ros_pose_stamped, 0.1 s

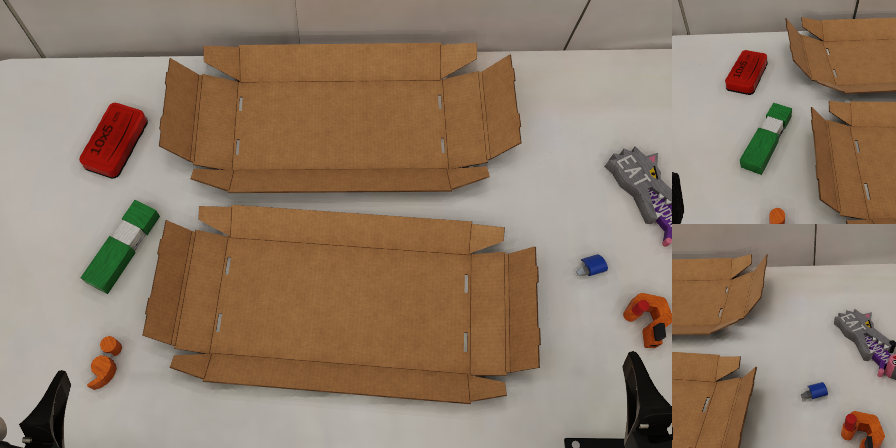R 110 -304 275, 90 5 -43, 5 -100 -2, 100. L 97 289 270, 88 -8 -47, -7 -100 4, 100. Camera -9 -11 857, 40 2 -92, 0 -100 -2
right_pose: {position: {x: 0.1101, y: -0.3035, z: 0.2751}, orientation: {x: -0.846, y: -0.018, z: -0.533, w: 0.021}}
right_gripper: {position: 0.0998}
left_pose: {position: {x: 0.0974, y: 0.2894, z: 0.2701}, orientation: {x: 0.857, y: -0.021, z: 0.514, w: 0.034}}
left_gripper: {position: 0.0998}

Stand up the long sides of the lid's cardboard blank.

right_pose: {position: {x: 0.1211, y: -0.2954, z: 0.2759}, orientation: {x: -0.862, y: -0.054, z: -0.504, w: 0.026}}
right_gripper: {position: 0.0948}
